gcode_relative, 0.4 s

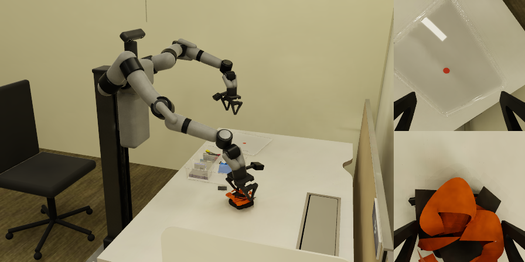R 606 -222 51, 16 19 -97, 78 -62 0, 89. L 362 413 196, 0 0 -100, -71 70 0, 89. Camera 943 -1638 850, -34 88 -34, 93 36 0

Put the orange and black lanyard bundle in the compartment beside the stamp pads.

T1 G91 G1 X0.3 Y1.8 Z-0.1 A0.1 B-0.1 C-0.1 S62.4
